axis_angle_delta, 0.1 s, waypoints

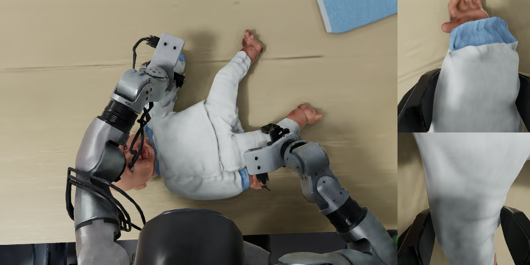R 231 -145 38, 29 27 -92, 89 27 36, 54. L 391 81 28, 42 -10 -90, -37 -93 -6, 63. Camera 149 2 861, 12 1 -99, 0 -100 -1

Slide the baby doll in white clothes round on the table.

right position: -6.1 1.4 0.2; rotation: 0.66 0.11 -0.74 18.2; gripper: 4.7
left position: -1.0 -6.3 -0.2; rotation: 0.02 0.00 -1.00 28.6; gripper: 5.6
